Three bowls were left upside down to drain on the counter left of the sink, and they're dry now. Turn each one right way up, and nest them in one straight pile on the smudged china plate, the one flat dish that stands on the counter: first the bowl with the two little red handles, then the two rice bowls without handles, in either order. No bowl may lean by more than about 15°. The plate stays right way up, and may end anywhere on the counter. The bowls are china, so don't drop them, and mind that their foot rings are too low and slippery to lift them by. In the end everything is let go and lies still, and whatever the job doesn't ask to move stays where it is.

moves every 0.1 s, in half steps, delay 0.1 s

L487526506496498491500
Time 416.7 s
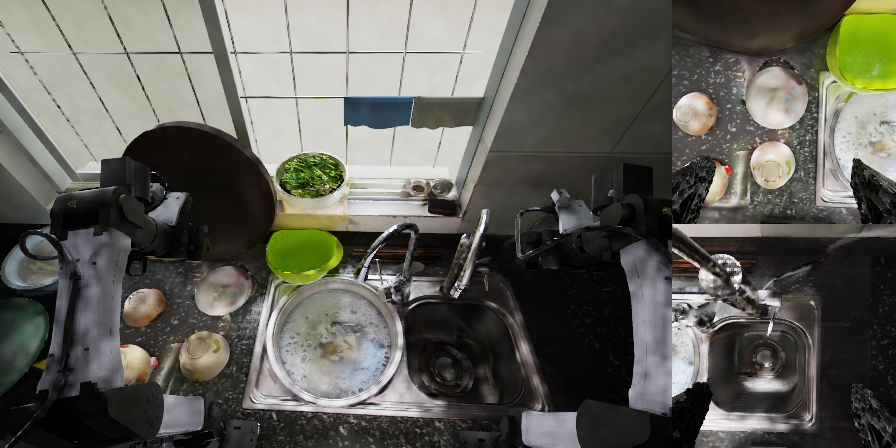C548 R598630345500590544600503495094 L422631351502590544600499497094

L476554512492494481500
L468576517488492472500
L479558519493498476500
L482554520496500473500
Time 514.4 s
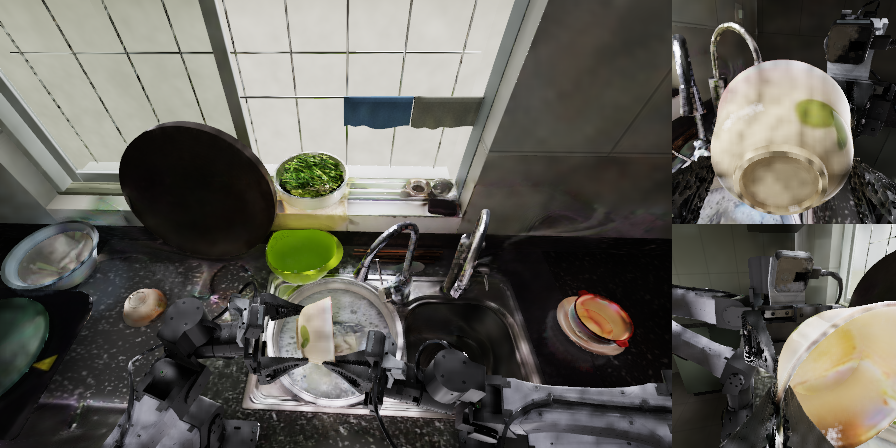C548 R494636299403496524523505597005 L484640311600501509509495401094

hold
L500496500
L500496500500500500514
L500496500
L500496500
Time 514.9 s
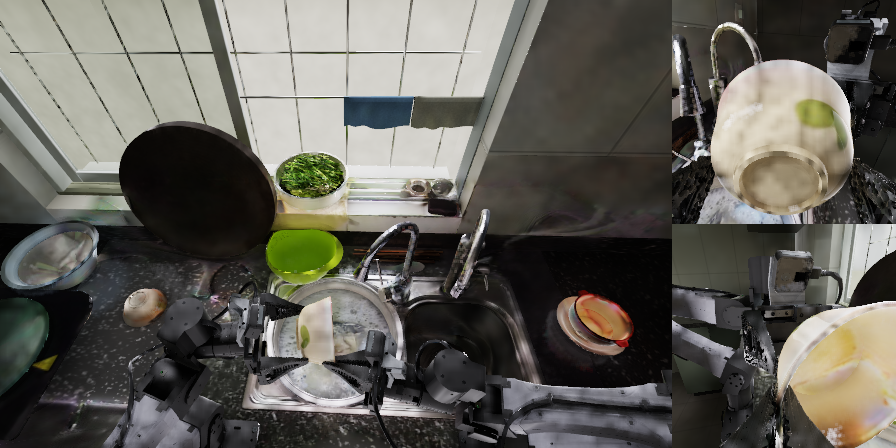C548 R494637299403497524524504597005 L484640311600501509509495401094

hold
R500484500500500507496
R500470500501500512496
R523448498504498519496 L478508496493500500500
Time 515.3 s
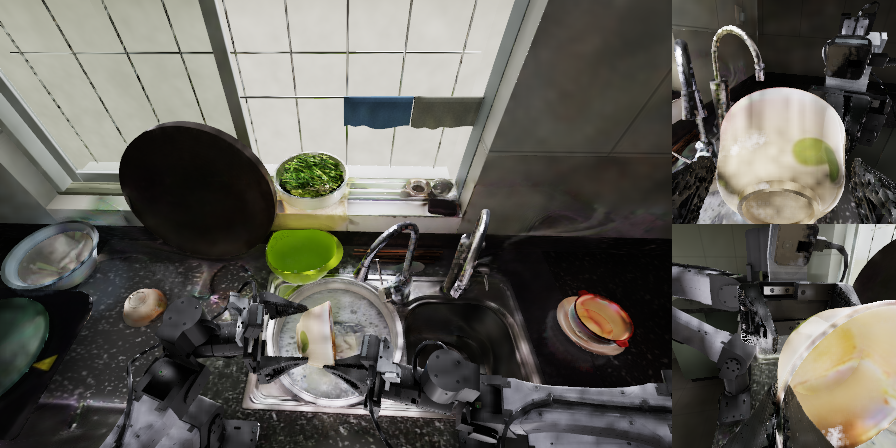C548 R494641299403503524524501597005 L484639311600501509509496401094

R548428498507496527496 L455512492488500501500
R568412496509494533496 L439518486482502503500
R567434494507492517496 L444524486471498501500
R553476492504488495496 L455526488464496498500
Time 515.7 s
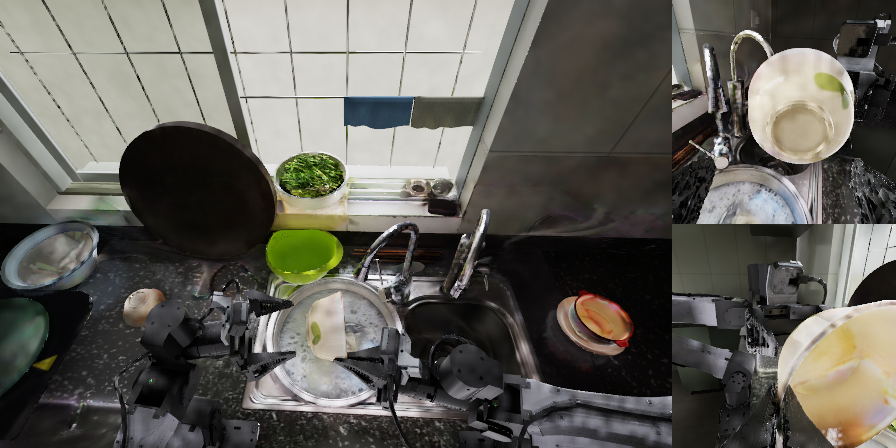C548 R500631299403493523523501597005 L477638313599500517517495402094

R538532491495484472496 L461530503460486499500
R532560490488484459496 L463532521457478498500
R539568490485486454496 L460536530457472498500
R549566490483486455496 L458546537454468498500
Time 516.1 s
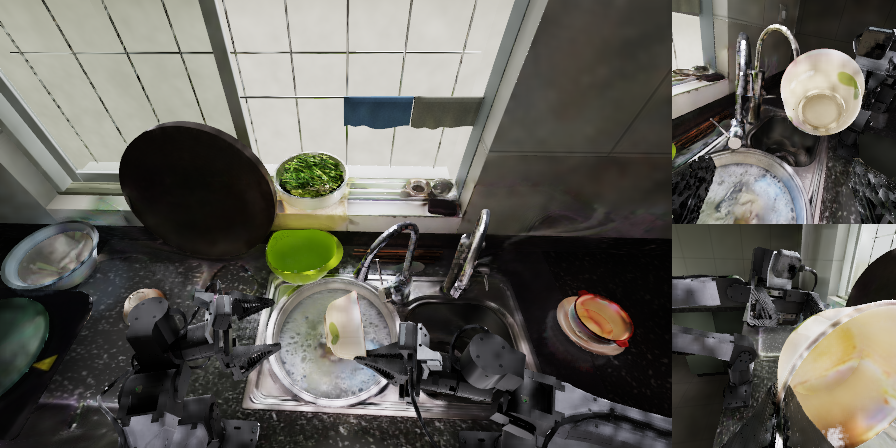C548 R508636300402507519519500598005 L470639316595504530530483406094

R538540491489490471496 L470540526463478496500
R543538492488492472496 L470536523467478499500
R550538492489496471496 L467536526468474500500
R551528496490498475496 L464530528471474501500
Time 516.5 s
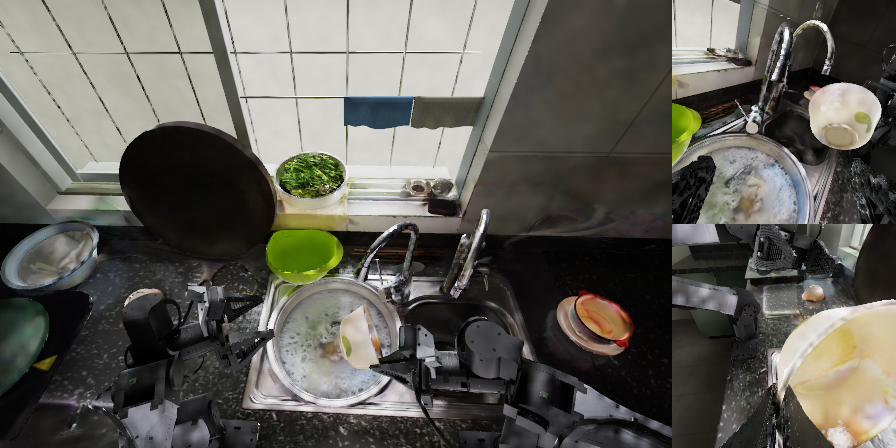C548 R515646300405529515517504598005 L464642321590509543544470415094

R559526500492502474496 L460534530470472502500
R565532498490502472496 L457536530468472503500
R560530499492504474496 L461534528468476503500
R567528497490506472496 L458534527468476503500
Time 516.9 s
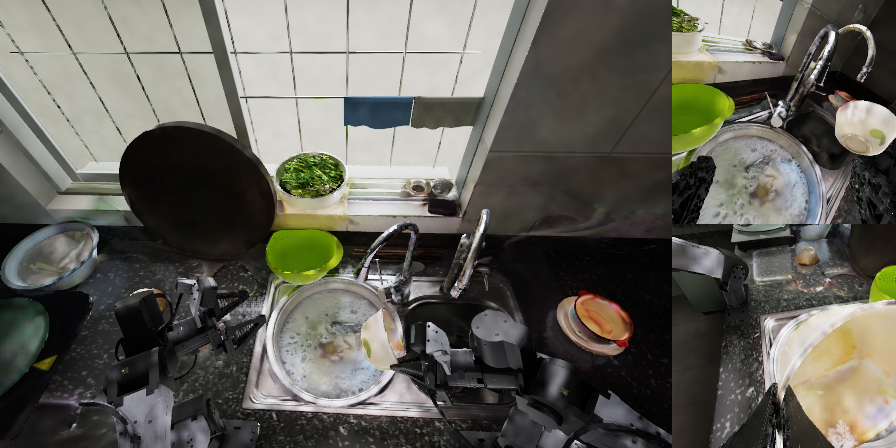C548 R525653302412545518523507597005 L458644327581517556558462428094

R571528497489508471496 L457536525466476504500
R568522499492508474496 L459534522471478503500
R569526501492510471496 L453534521467478506500
R572530501490512468496 L447536522465478505500
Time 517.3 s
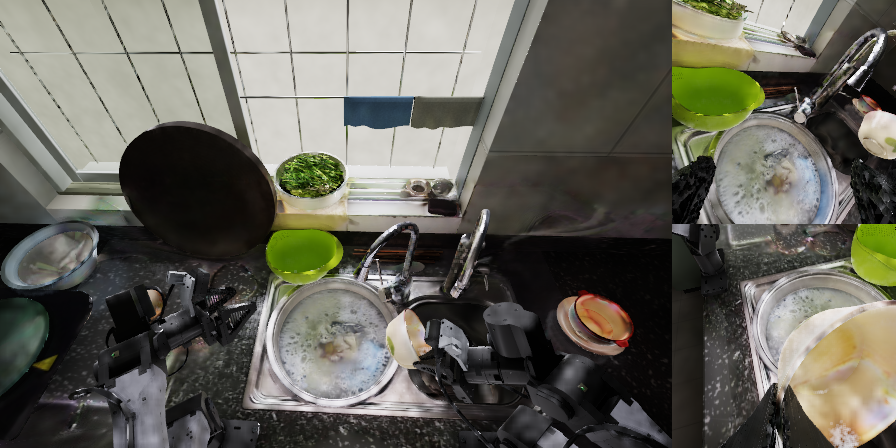C548 R536658305423559523533506594005 L451647332572527564568456442094

R556522500492508474496 L457532518468482503500
R563518500493510473496 L456538514465482503500
R573522503491512467496 L455538512463482504500
R568520506491514470496 L456532511468484503500
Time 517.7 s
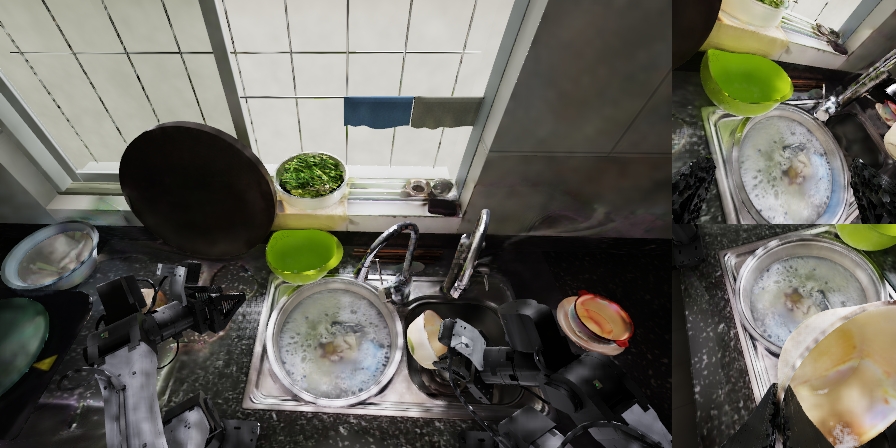C548 R547660306433569528541503591005 L443649337563539568576452457094

R574518504489512466496 L454536511464484501500
R579518501487512465496 L450540508461482500500
R573514500487512468496 L455534505464484498500
R578512499486510466496 L453534503463484499500
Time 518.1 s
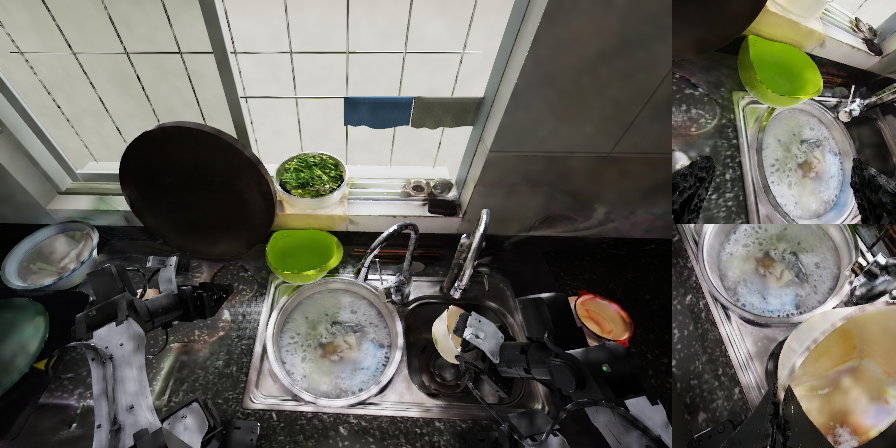C548 R559661309449580532551498586005 L434653342554551567582449474094

R581510497483510465496 L452536502463484499500
R580506500483512468496 L454538501462484498500
R583506500483510468496 L453540499462484498500
R585504499481508469496 L453540496461484496500
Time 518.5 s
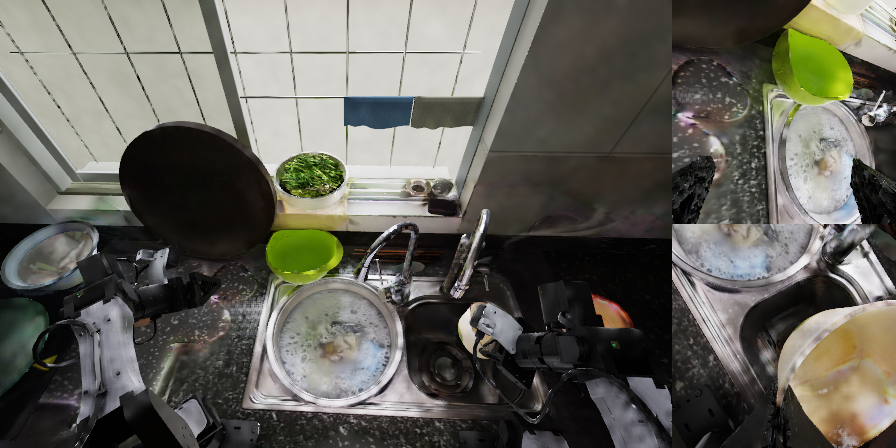C548 R571661312466588533558492581005 L425656345546562564586450488094

R589502501479510471496 L451540496459482497500
R564504497482506478496 L467534491467486494500
R560504502485506482496 L470534489467486494500
R563500507486508480496 L468536489465486493500
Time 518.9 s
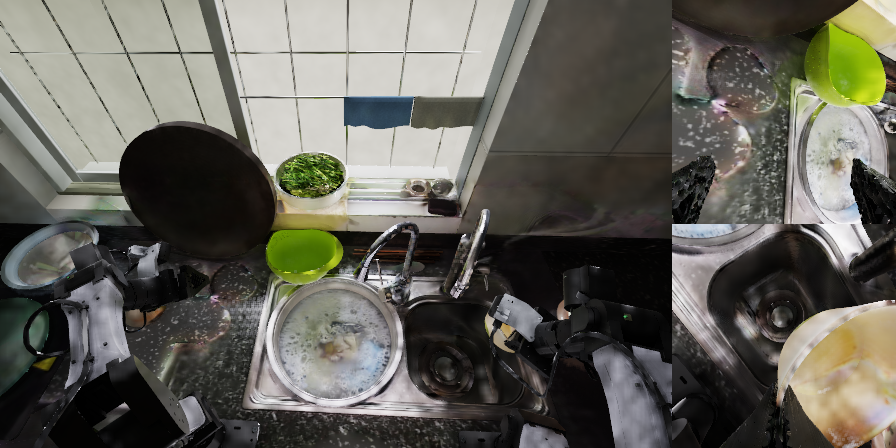C548 R584661315481593530561487578005 L417659348538572558588452501094

R579496518489514478496 L460538492463484492500
R566498514490512482496 L468538489467486491500
R570500517492512481496 L471538486465486493500
R578500521492514481496 L468538486465486493500
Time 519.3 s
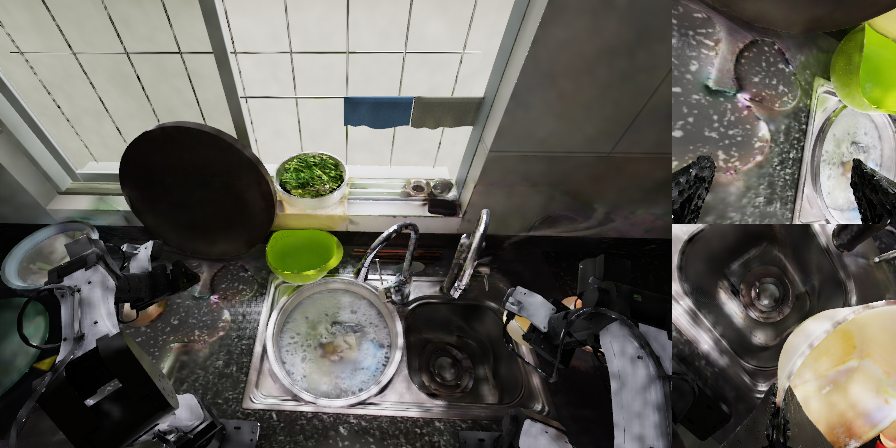C548 R594660318491596526564485576005 L409662350533579552588455513094

R590496527494516477496 L459540487462484495500
R576496525495514482496 L470540485465486493500
R578498524495514482496 L469542483465484493500
R583500525496516483496 L465544481464484494500
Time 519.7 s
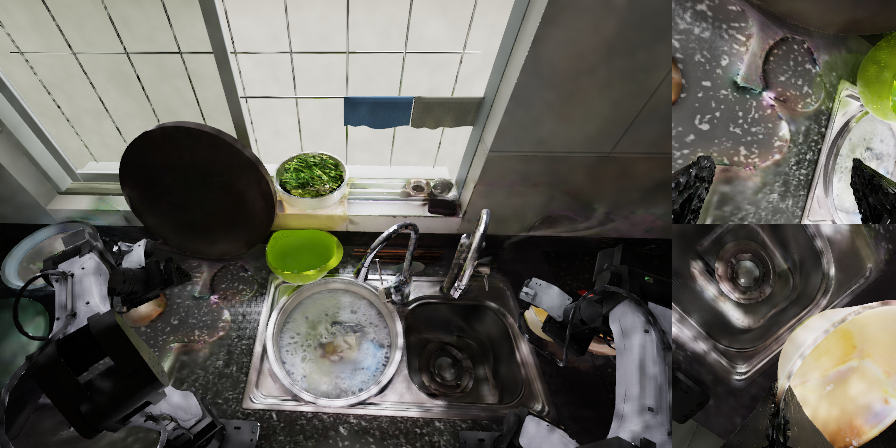C548 R605660322501597524567482572005 L402665352527585545588459524094

R596502528495520482496 L457546484461482493500
R580502524496518483496 L467542481464484494500
R579502525497520485496 L469544477464484494500
R583502527499522484496 L468546476464482494500
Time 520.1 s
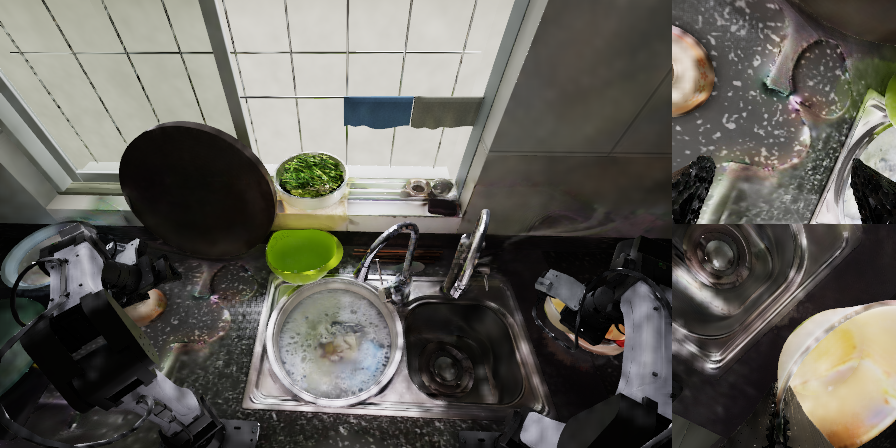C548 R617660326509597522571478567005 L394669354521590537587465535094

R595504531499526484496 L462552478461480493500
R582504526500524486496 L471548476464484494500
R584504526501524484496 L470550475464482494500
R587504530501526484496 L466550473462482495500
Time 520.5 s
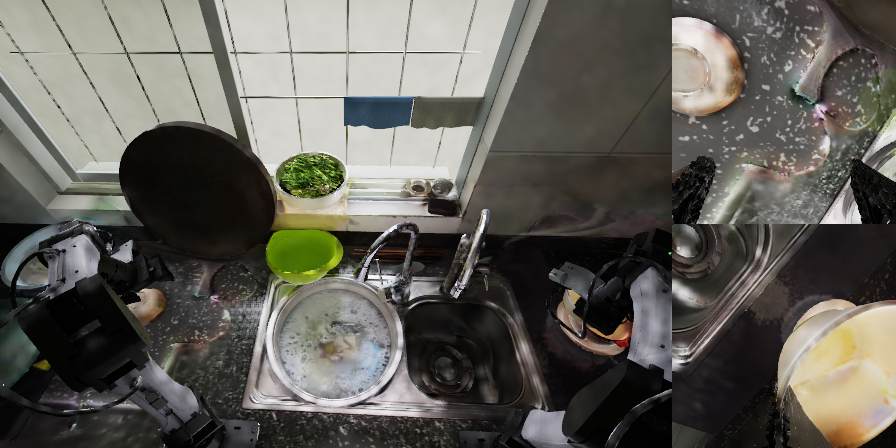C548 R628661330516597520574474562005 L387673355516595528585472545094

R597506534503530483496 L458554475459480497500
R577506526504526488496 L475548471464484494500
R575506523504526488496 L470554467461480496500
R578504524504528488496 L460558467457478498500
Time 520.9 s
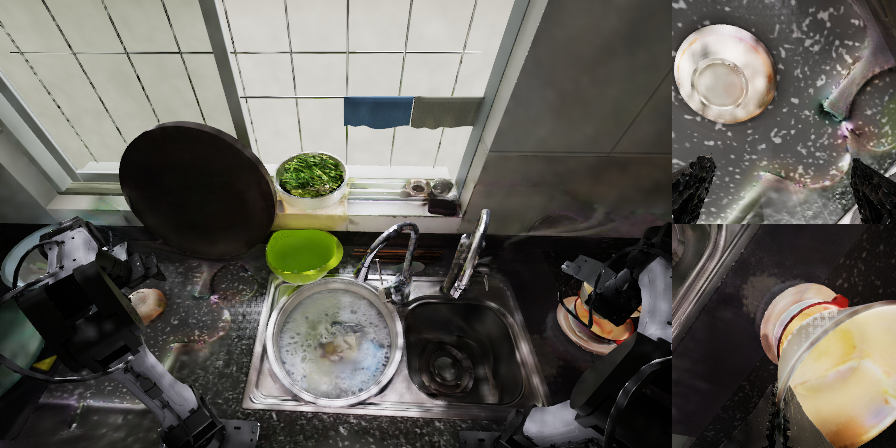C548 R638662334523595520577470557005 L379678357510598519582481555094

R575504523504526488496 L459558470459478497500
R570506519504526488496 L458564468457478498500
R559504515505524489496 L461562462456476497500
R532514504499520498496 L469552463461480496500
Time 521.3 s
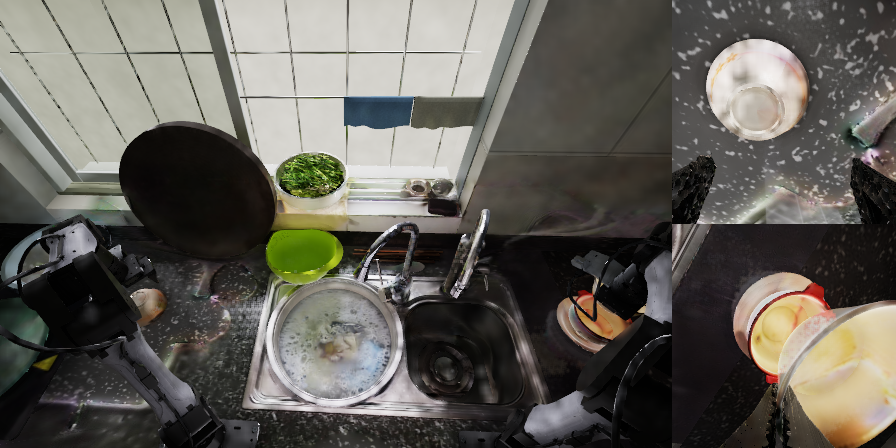C548 R647663338528594519579466552005 L370684359504600509576491564094

R509526496495514506496 L484544460464484494500
R492534486491510511496 L501536456469488490500
R487534485489510512496 L506530457473492490500
R487530485491510511496 L509528467480494489500
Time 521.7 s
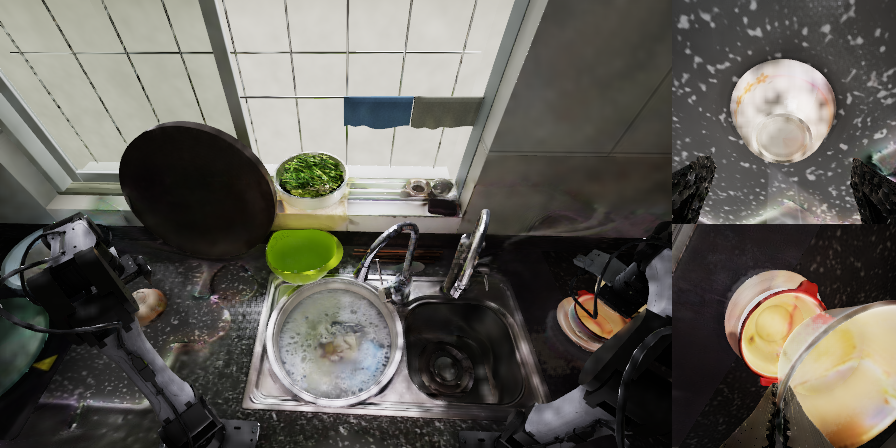C548 R648664339528594518580466550005 L364687360500600501572499570094

R489530484491510511496 L509528474484496492500
R489528484491510511496 L509526479487496492500
R489528484492510510496 L506526484490498492500
R490528485492510510496 L504526488493498493500
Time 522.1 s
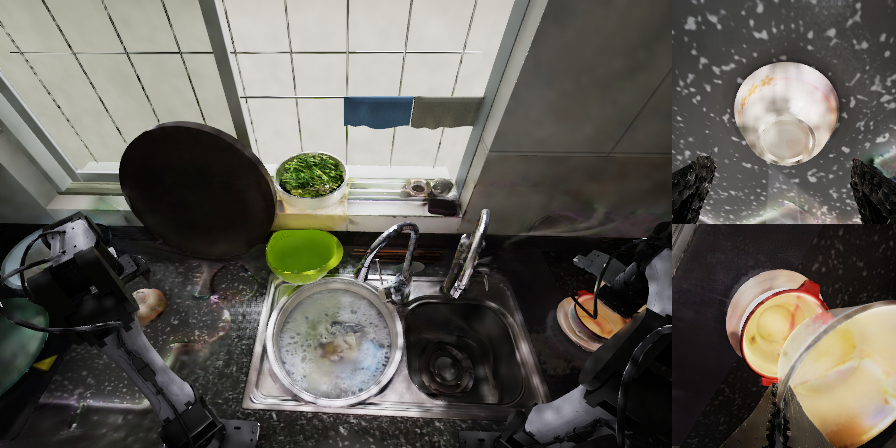C548 R648664338528594518580467551005 L363687360499600501571500571094

R490528485492510510496 L501526494495500496500
R490528485492510510496 L499524496495500496500
R490528485491510509496 L503524493494500495500
R490528485491510509496 L506526488493500493500
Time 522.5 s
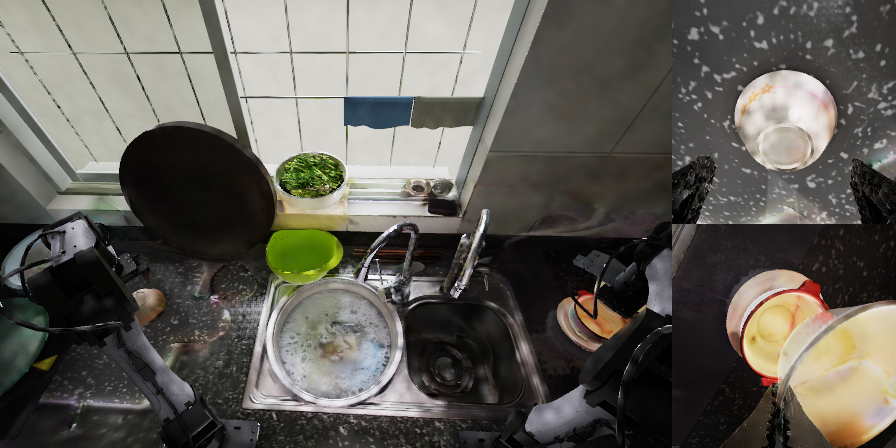C548 R648665338528594518580467551005 L362687362497600503571500571094

R490526485491508509496 L508526487491500491500
R490524485491508509496 L508526484491500491500
R490524485491508509496 L510526483491500491500
R490524485493508507496 L510526483491500491500
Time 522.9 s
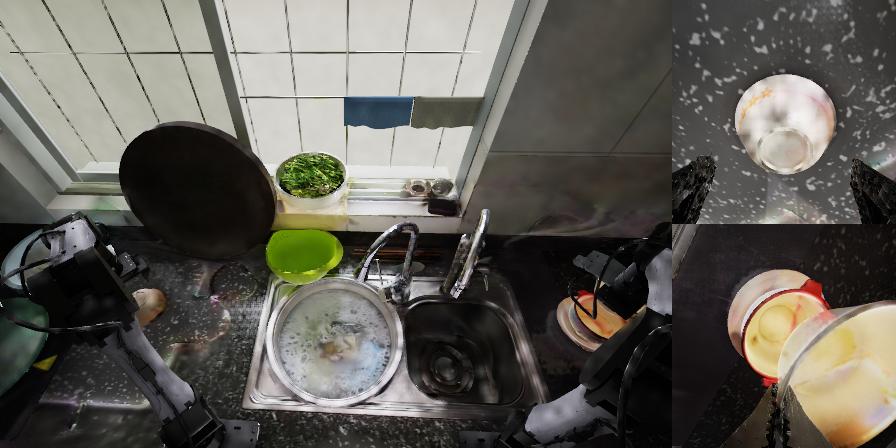C548 R648665338527595517580468550005 L362687362496600504571500571094

R492522486493508507496 L512526482489500491500
R492522486493508507496 L512526482489500491500
R491522487493508507496 L513526481489500491500
R491522487493508507496 L513526481489500491500
R491522487493508507496 L513526481489500491500
R491522487493508507496 L513526481489500491500
R491522487493508507496 L513526481489500491500
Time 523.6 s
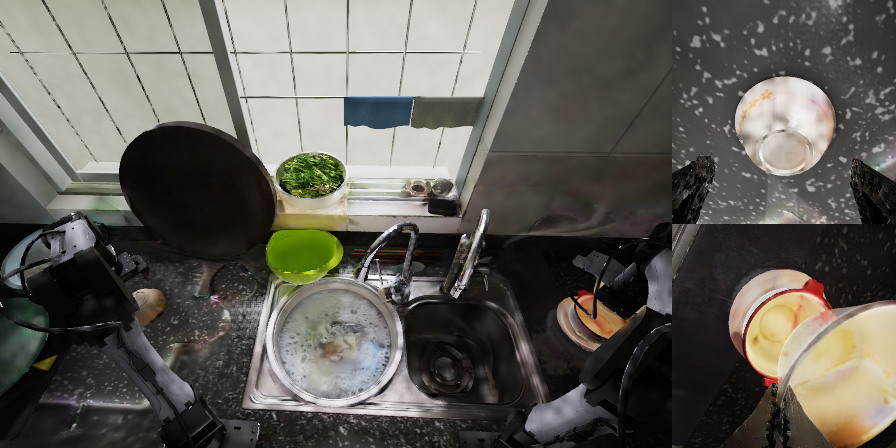C548 R648665338527595517581468550005 L361687362496600504571500571094

R492520489495506506496 L513526481489500491500
R495516489495504503496 L512524482490500490500
R498508494 L512516482491500491500
R500502497 L510508486494500495500
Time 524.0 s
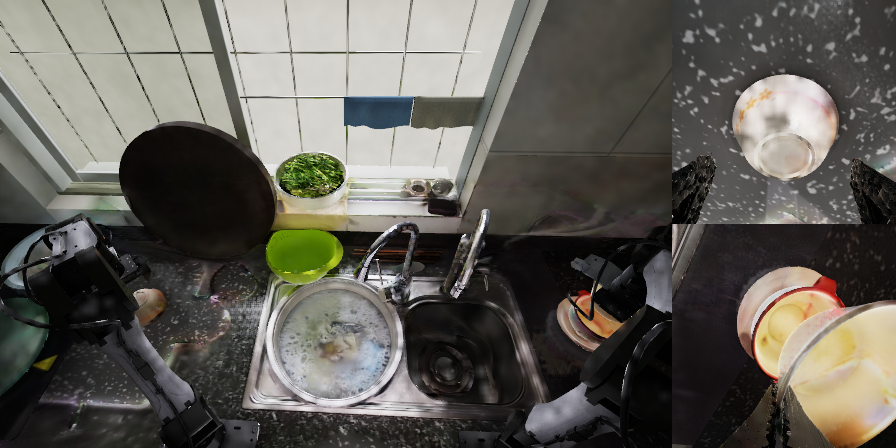C548 R647668337524596514583472549005 L362689362498600502571500571094

L508504487495500496500
L508502487495500496500
L508504487495500496500
L508502487495500496500
L508502487495500496500
L508504487495500496500
L508502487495500496500
L508504487495500496500
L508502487495500496500
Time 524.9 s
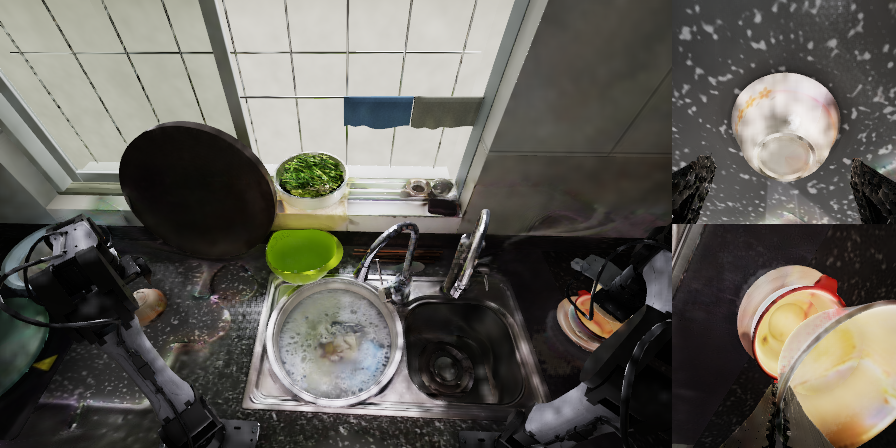C548 R647668337524596514583472548005 L362690362498600501571500571094

L508502487495500496500
L508502487495500496500
R497524500504500499496 L520526486495500493500
R497548500510500500496 L530550484495498489500
R500558503510500500496 L528562485495498489500
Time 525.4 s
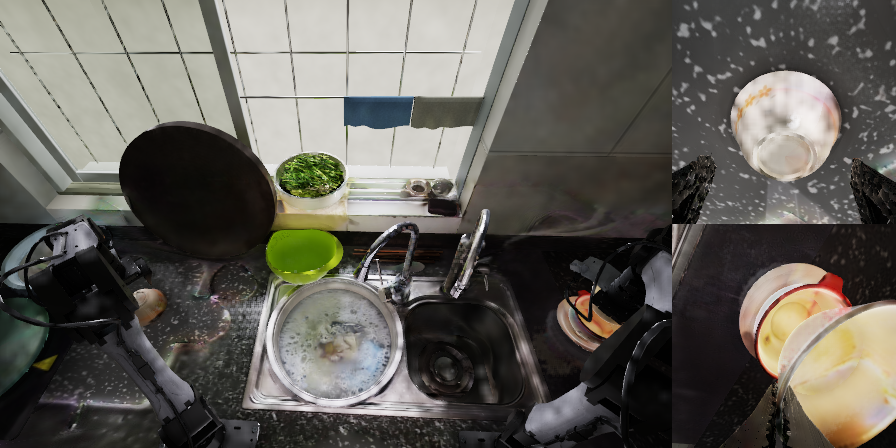C548 R646671335523597512583474549005 L363691360500600500571500571094

R509542516515498494496 L516558499500498493500
R518526526519498492496 L504548509
R513528522514498495496 L502542510
R508524519510498498496 L502534510
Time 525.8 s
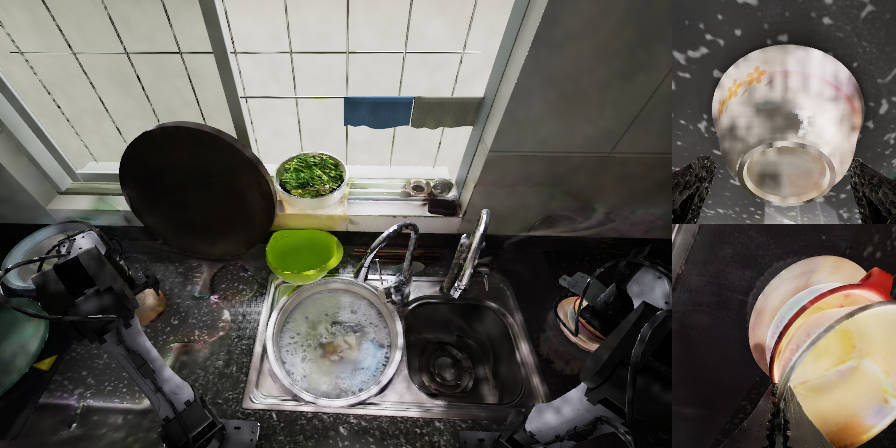C548 R645681334523597511584474549005 L366699358504600496570501571094

R507524517510498498496 L495516511507500503500
R507524517509498499496 L490506510506500505500
R506520515509498499496 L487500509505500507500
R505520514508498501496 L484496509505500507500
